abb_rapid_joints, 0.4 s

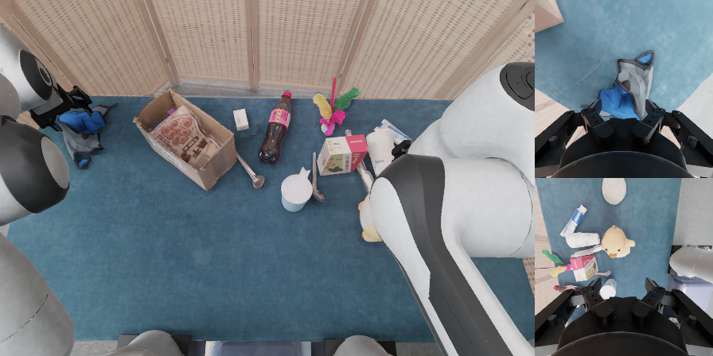R joints 1 -41 0 -153 0 113 45, 333 -247 325, 2 -1 -100, -100 -1 -2, 85. L joints 16 42 12 -92 -11 132 130, 621 555 74, -1 -1 -100, -62 79 0, 85. Camera 151 -9 871, 36 0 -93, 3 -100 1
T_ROB_R: MoveAbsJ [0.6,-41.2,0.0,-153.1,-0.5,112.8,45.1], vmax, fine, tool0;
T_ROB_R: g_MoveTo 85.0;
T_ROB_L: MoveAbsJ [15.5,42.3,12.2,-91.8,-11.4,132.4,129.7], vmax, fine, tool0;
T_ROB_L: g_MoveTo 85.0;

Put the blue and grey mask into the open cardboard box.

T_ROB_L: MoveAbsJ [16.6,47.3,10.9,-89.9,-11.8,135.8,130.5], vmax, fine, tool0;
